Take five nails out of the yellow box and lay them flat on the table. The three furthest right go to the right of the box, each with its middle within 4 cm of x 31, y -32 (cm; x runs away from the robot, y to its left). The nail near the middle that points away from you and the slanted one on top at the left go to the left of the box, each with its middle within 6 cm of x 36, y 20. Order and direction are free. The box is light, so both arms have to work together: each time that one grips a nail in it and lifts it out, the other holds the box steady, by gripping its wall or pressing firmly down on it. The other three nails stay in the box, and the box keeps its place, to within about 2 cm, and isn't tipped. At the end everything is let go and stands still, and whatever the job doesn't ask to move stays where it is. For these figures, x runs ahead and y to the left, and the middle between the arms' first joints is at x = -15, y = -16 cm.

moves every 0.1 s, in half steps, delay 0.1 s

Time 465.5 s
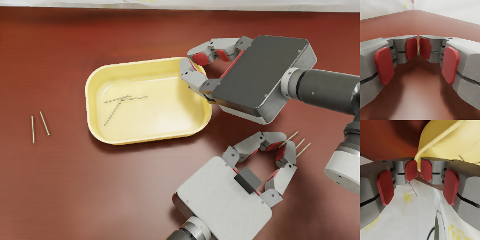C574 R510678332446571545437501423009e606606240 L559686292569536563568500426010e452646178

L500500498
L502500498498500502500e493502509
L502504500e489502515
L500504500498500502500
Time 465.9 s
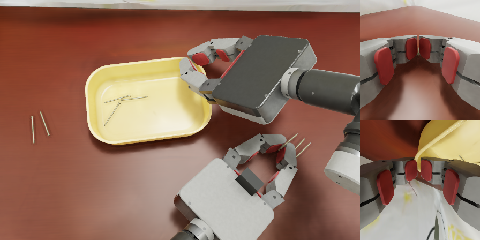C574 R510678332446571545437501423009e606606240 L559686291567538563569500427010e452646178

L500504500
hold
hold
hold
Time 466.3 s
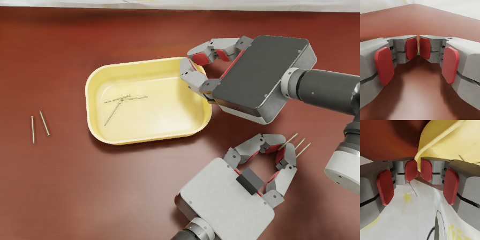C574 R510678332446571545437501423009e606606240 L559687291567540563569500427010e451646179

hold
L500500500500500502511
L500500500500500502511
hold
hold
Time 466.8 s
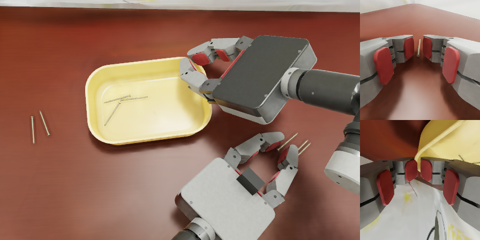C574 R510678332446571545437501423009e606606240 L559687291567540563569500427021e451646180

hold
hold
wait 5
L498496500496500502500
L498492498494500504500
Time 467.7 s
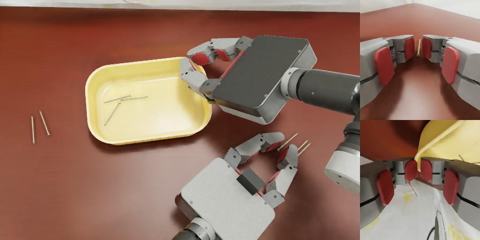C574 R510678332446571545437501423009e606606240 L559687291566541563569500427021e451646180

L498482498493500509500
L496480498489500513500
L494476498489500511500
L492476499489500511500
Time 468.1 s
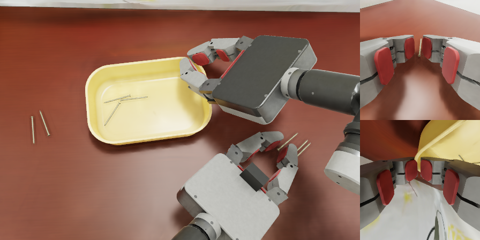C574 R510678332446571545437501423009e606606240 L558685290563551559569500428021e452645187

L482476495487496515500
L473476492485492515500e549478516
L471478490483490515500e554472520
L467480488481490517500
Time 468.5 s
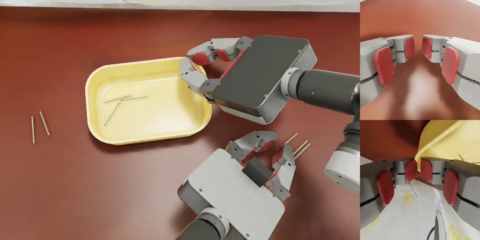C574 R510678332446571545437501423009e606606240 L553681289553564555572500430021e458640193

L443466494483486511500
L422458498484478507500
L408462505484476507500e499476546
L401464511482478507500e483472561
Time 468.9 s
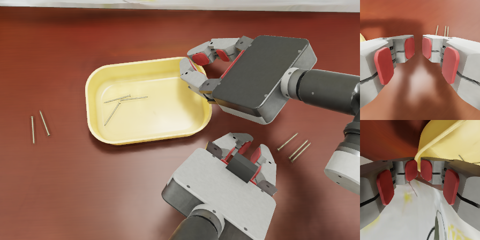C574 R510678332446571545437501423009e606606240 L538675287540576552581498441021e465634200

L398474532489488509500
L401484544493496509500
L399492546491498509500e443472566
L401494549491498509500e427466572
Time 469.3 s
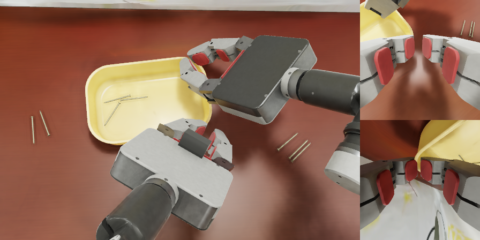C574 R510678332446571545437501423009e606606240 L516670293530583547585499447021e460628211

L414496551498488506500
L435498545502480502500
L447506540502476500500e471498512
L451506544504472500500e469500510
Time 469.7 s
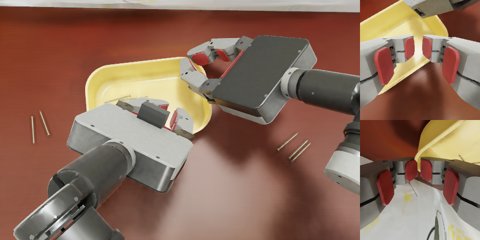C574 R510678332446571545437501423009e606606240 L499670303523585548590500457021e451625219

L451508542506472500500
L453508542506472498500
L462516531504476500500
L472522522504480500500
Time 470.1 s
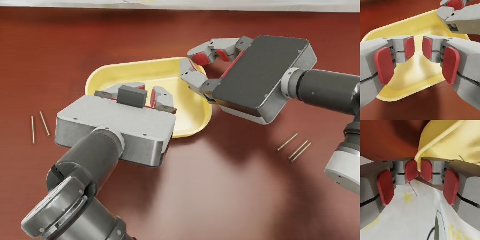C574 R510678332446571545437501423009e606606240 L489671313513582556597500477021e447626220

L479532514504482500500e485514491
L482540507504484500500e487516487
L484544505504484500500
L490548503504484500500
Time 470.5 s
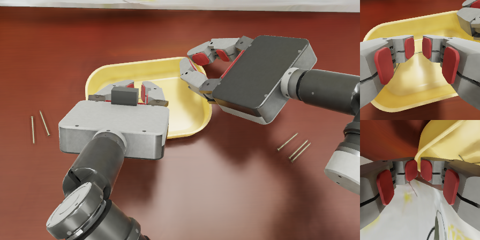C574 R510678332446571545437501423009e606606240 L484678316505580560600500492021e446629217

L492538501502488502500
L494528498502492500500
L498512500
L500504498
